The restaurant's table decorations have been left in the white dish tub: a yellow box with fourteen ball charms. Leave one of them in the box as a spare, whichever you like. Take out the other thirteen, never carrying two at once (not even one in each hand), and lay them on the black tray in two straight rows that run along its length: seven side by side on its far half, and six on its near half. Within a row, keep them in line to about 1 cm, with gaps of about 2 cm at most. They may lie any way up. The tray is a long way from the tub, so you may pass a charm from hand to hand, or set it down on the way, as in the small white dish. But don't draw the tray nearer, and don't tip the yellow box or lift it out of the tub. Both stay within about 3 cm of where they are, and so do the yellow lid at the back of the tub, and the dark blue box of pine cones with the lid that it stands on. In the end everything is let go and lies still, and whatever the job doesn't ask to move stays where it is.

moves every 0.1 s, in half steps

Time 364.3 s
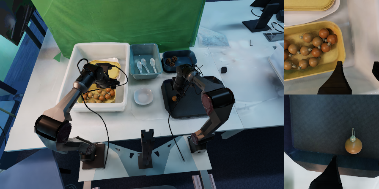C560 R553707369500600499525499403068 L456677363511595530599492488051

hold
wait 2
R502518500 L479514506494518503500
R504536499 L459526512491534508500
R504564499 L432546519489558516500
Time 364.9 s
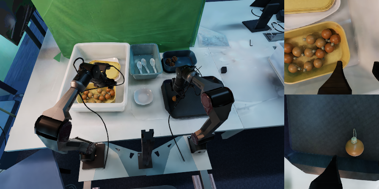C560 R553711369501600499525499403068 L451678363513595527597494477051

R502580500 L417564523488574523500
R500570502500500502488 L409580523485586527500
R500550502502500502488 L408588521483590528500
R500524502502500502465 L414594520479590528500
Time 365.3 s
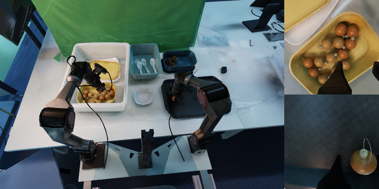C560 R553722369501600499525499403057 L437688367510598517581502441051

R498510502500500502470 L420598519474590527500
R498502500500500500484 L432588517476572523500
R500500500500500500492 L444576516479554516500
R504478499498500500492 L466546514488528510500
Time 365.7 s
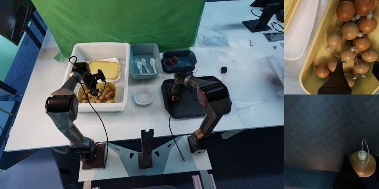C560 R553723369501600500525499403036 L426702369503600500549499413051

R508454501498500500492 L484522511495514505500
R550436515 L492508510498506502500
R595426529 L494504509
R634446540 L495506507
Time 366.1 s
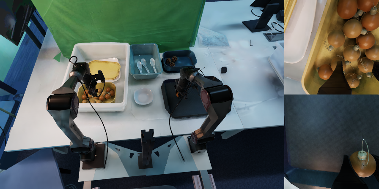C560 R563715373501600499525499403036 L424705370502600498544497410051

R651466545 L497506505
R657480546 L497504505
R659490546
R657492544
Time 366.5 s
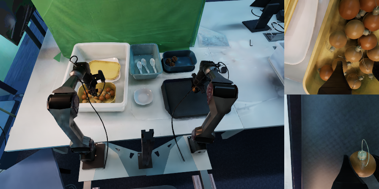C560 R586712380501600500525500403036 L424705370501600498544497410051

R657492544
R655494545502498502490
R653496545506498501490
R612512532502498502490
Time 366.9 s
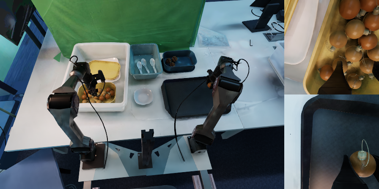C560 R616714389502600501525500403036 L424705371501600498543497410051

R571528520497498505490
R530520509497500505490
R511506502
R502494502
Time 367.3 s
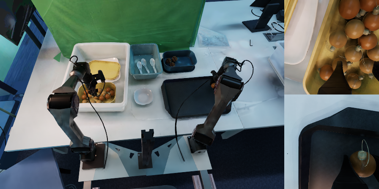C560 R622718391501600499526498403036 L424705370501600497543497410051

R500488502
R500488502
R502490502
R502490502
R500492500
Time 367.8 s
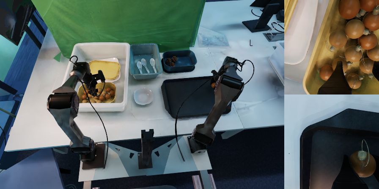C560 R622717391500600499526499403036 L424705370501600497543497410051

R500494500
hold
hold
hold
R500516500 L496516499502500489500
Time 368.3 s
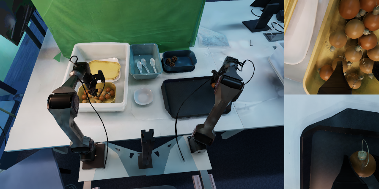C560 R622717391500600499525499403036 L424705370501600497543497410051

R502534500 L493534497502500479500
R502536500 L498560498504498475500
R502534498 L508578501504498475500
R500526498498500502517 L513568502505498483500
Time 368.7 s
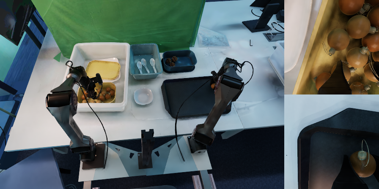C560 R622719391500600500526500403036 L422713369512599497543492410051

R500520498498500502517 L513550504504498489500
R500504498498500500511 L509526504503498495475
R500490498 L507514503504498497475
R500460500506500497500 L504508501502498498488
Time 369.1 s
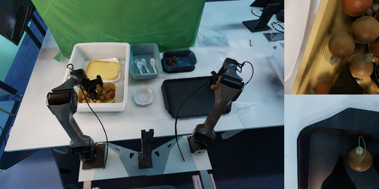C560 R622719391499600500526500403051 L423718370515599498542492410036

R500432502511500494500 L506506499502498498492
R502430502513500494500 L501480496500498498492
R502444500511500494500 L499454496500498498492
R502472500505500495500 L506400501511496496490
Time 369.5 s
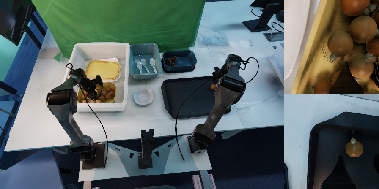C560 R623708391503600507526506404051 L423715370516599498542491410036

R500492498 L513348504524492496490
L550334509534486488490
R498504498 L587340510537480481490
R498504498 L593378509531482478490
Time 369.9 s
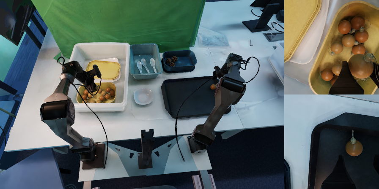C560 R623707392503600508526507404051 L427694371519597514547503412036

R498504498 L585408507523488480490
R498504498 L551444503512492486490
R498504498 L527468501507496493490
R498504498 L514480499503498495490
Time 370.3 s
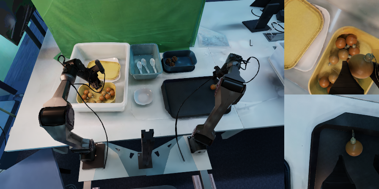C560 R623707391503600508526507404051 L437684372526594523552507415036

R498504498 L510484500
L510484500
L510484500
L508486501
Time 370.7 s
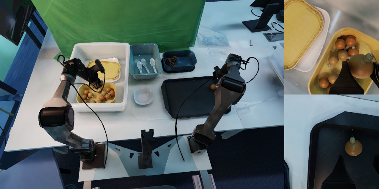C560 R622708391503600507526506404051 L437683372526593524552507415036

L506492499
L502496500
hold
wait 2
L524494498
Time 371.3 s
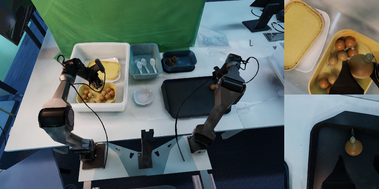C560 R622708391503600507526506404051 L438682372527593524553507415036

L546488498
L591478495502498498490
L621472496501498496490
L641474494
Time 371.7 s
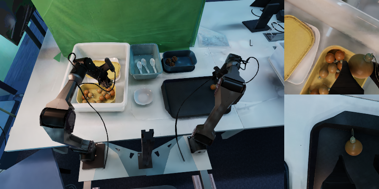C560 R622708391503600507526506404051 L455678370530593524552505415036

L650480497501496496490
L652498498499496496490
L653514504499494496490
L654532506499494496490
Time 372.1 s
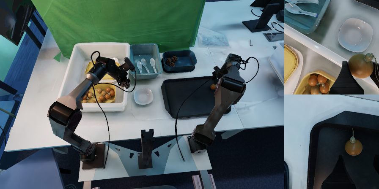C560 R622708391503600507526506404051 L482676368532592523552503415036

L654542508501496496490
L652556509503496495490
L650566509503496495490
L648572509503496495490
